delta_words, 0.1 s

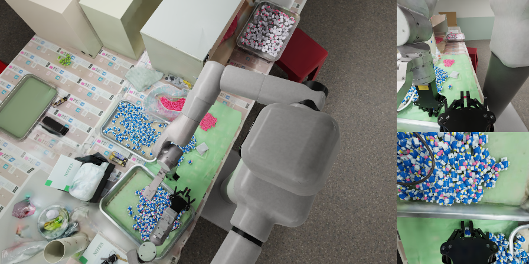R -127 1094 122, -12 98 -17, -81 0 58, 12. L -43 985 54, 50 28 82, 85 0 -52, 6. Camera 1106, 0 96 29, 100 0 0

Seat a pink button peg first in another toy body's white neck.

R away 2 tipaway 0 open 13 L right 0 close 3
